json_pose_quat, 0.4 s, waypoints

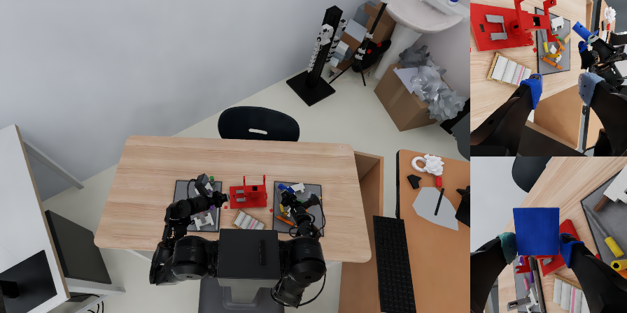R 284 -167 182, 85 29 -45, -23 -57 -79, 40. L 238 83 267, 39 -72 -58, -7 -65 76, 37. Camera -111 17 1246, 47 2 -88, 2 -100 -2
{"right": {"position": [0.284, -0.167, 0.182], "rotation": [0.340, -0.791, 0.315, -0.400], "gripper": 0.040}, "left": {"position": [0.238, 0.083, 0.267], "rotation": [0.417, 0.886, 0.053, 0.195], "gripper": 0.037}}

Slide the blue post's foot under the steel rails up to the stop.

{"right": {"position": [0.259, -0.117, 0.203], "rotation": [0.454, -0.713, 0.272, -0.460], "gripper": 0.000}, "left": {"position": [0.229, 0.031, 0.284], "rotation": [0.528, 0.833, 0.071, 0.151], "gripper": 0.036}}
